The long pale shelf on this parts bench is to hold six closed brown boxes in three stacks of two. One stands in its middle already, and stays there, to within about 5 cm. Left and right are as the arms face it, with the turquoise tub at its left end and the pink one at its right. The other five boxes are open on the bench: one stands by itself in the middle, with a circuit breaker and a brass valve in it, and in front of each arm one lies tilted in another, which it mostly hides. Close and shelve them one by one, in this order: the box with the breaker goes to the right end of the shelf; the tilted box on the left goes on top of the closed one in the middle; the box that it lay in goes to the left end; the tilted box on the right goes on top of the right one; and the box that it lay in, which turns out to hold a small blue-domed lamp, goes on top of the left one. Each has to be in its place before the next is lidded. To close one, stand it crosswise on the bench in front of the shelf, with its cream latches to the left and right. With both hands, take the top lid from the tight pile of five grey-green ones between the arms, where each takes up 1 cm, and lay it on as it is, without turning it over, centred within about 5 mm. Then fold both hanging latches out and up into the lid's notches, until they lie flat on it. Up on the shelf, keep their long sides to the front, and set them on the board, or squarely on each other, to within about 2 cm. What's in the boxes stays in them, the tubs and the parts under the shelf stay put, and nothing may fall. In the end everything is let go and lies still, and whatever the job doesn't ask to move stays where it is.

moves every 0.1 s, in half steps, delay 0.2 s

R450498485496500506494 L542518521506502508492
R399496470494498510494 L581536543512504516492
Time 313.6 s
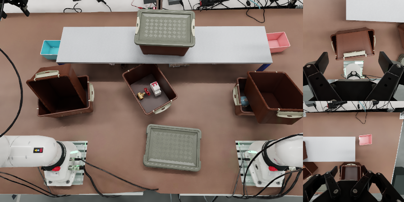C571 R647651400500600495600500499088e638589285 L366637383505599489600495503089e374586274

R353494457490498514488 L617554562516504524484
R327490447488500516493 L635562568517506530492
R325488441488500518488 L635564570517506530484
R329486437488500520493 L627562572519504530492
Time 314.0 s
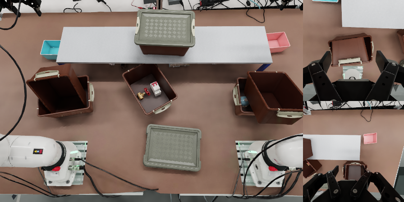C571 R634651398496600492600504500079e636589285 L378641389498600494600502501077e376587275

R335486435488500520488 L621560574519504530484
R339486435488502518493 L619558576519504528492
R339488435488502518488 L621556578519504528485
R339488435488502518493 L623552582519504528492
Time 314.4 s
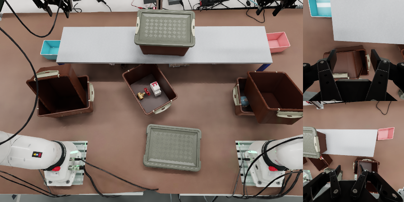C571 R607650391488598486599513501067e633589284 L399652398483598503598517498060e381588281

R339488435488500518488 L626548586519504528484
R339490437486500518493 L630548590522504526491
R339492439486500518488 L591530572516502518492
R339496445486500516493 L551514551510500508500
